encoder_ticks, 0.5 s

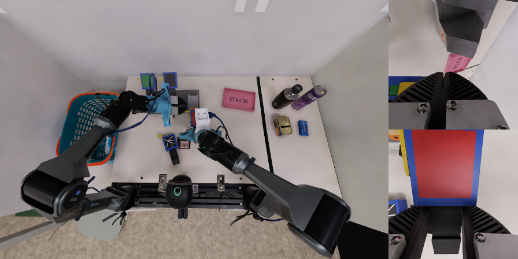R joints 49 90 -62 -18 44 58, 277 -36 107, 42 17 -89, 10 -99 -13, 36. L joints -21 98 -72 -46 44 -76, 375 27 153, 31 -64 -70, 93 4 37, 0. Camera 111 -27 698, 28 1 -96, 1 -100 -1
2608,3076,1345,1842,2549,2704,36,1809,3158,1224,1524,2551,1179,0

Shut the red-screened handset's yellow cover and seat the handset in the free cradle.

2608,3076,1345,1842,2549,2704,0,1789,3120,1291,1491,2514,1212,0
